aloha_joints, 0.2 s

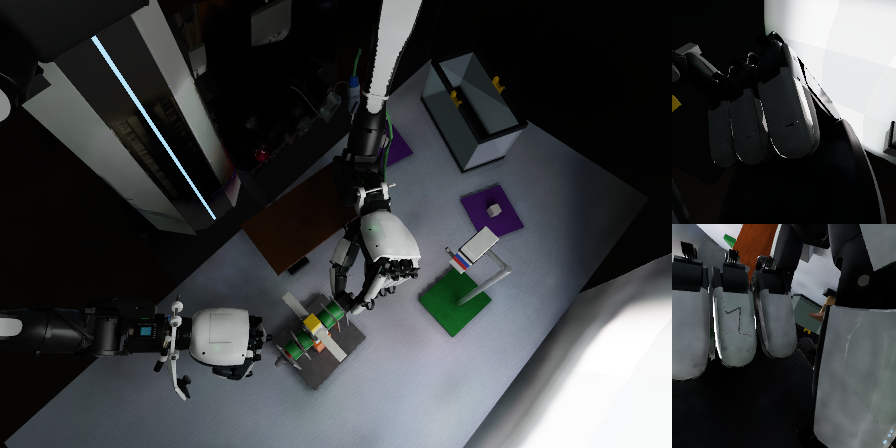R joints -55 -52 49 0 38 -84, 383 -135 59, -11 30 -95, -63 -76 -16, 27, tips 39 94 67, 40 42 73, 23 74 8, 39 72 -5, 53 72 -17. L joints 49 -72 64 -19 -73 45, 450 51 174, 8 -99 -7, 89 4 46, 26, tips 31 -98 71, 31 -45 74, 19 -74 9, 32 -73 -5, 47 -73 -20. Camera 541 -50 857, -27 23 -93, 65 76 0
[0.864, -1.265, 1.115, -0.333, -1.271, 0.779, 0.28, 0.031, -0.098, 0.071, 0.031, -0.045, 0.074, 0.019, -0.074, 0.009, 0.032, -0.073, -0.005, 0.047, -0.073, -0.020, -0.960, -0.904, 0.857, 0.006, 0.659, -1.468, 0.28, 0.039, 0.094, 0.067, 0.040, 0.042, 0.073, 0.023, 0.074, 0.008, 0.039, 0.072, -0.005, 0.053, 0.072, -0.017]

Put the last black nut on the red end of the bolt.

[0.863, -1.265, 1.115, -0.333, -1.271, 0.779, 0.13, 0.031, -0.098, 0.071, 0.031, -0.045, 0.074, 0.019, -0.074, 0.009, 0.032, -0.073, -0.005, 0.047, -0.073, -0.020, -1.003, -0.900, 0.927, -0.037, 0.796, -1.266, 0.00, 0.039, 0.094, 0.067, 0.040, 0.042, 0.073, 0.023, 0.074, 0.008, 0.039, 0.072, -0.005, 0.053, 0.072, -0.017]
